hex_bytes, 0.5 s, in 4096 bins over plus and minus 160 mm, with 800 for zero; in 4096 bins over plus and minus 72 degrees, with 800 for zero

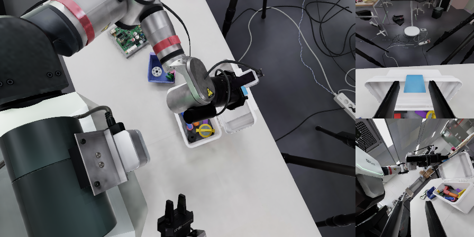R -7 657 -150, 1 -25 97, 68 71 18, 42. L 204 668 202, 72 64 27, 35 0 -94, 58. Camera 918, 0 99 15, 100 0 0

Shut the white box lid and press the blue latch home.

8008008008008008008338038018277F87FE8006A9
